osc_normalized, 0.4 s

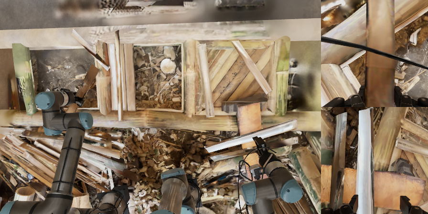R 248 -605 295, 34 11 -94, 93 10 35, 72. L 647 248 197, 0 0 -100, 71 70 0, 50. Camera 586 -403 1446, -7 17 -98, -21 -97 -15

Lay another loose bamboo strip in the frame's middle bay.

[0.000, 0.000, 0.000, 0.000, 0.000, 0.000, -0.65, 0.152, -0.588, -0.004, -0.005, -0.022, 0.255, 0.76]
